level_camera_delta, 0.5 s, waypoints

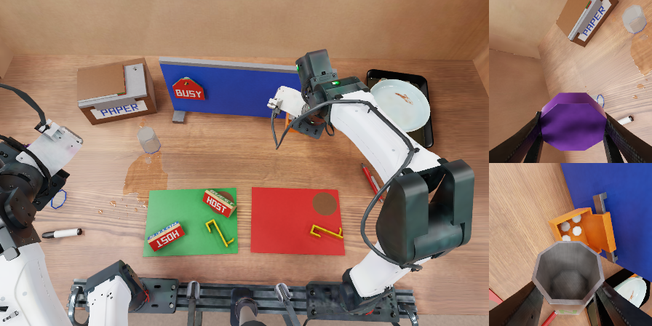R 162 644 446, 5 89 45, 41 -43 81, 46. L -358 486 248, -34 64 69, 66 69 -32, 54. Camera 799, 1 89 45, 100 -1 0

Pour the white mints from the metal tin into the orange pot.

R334503481507504541454 L406486492500458500460
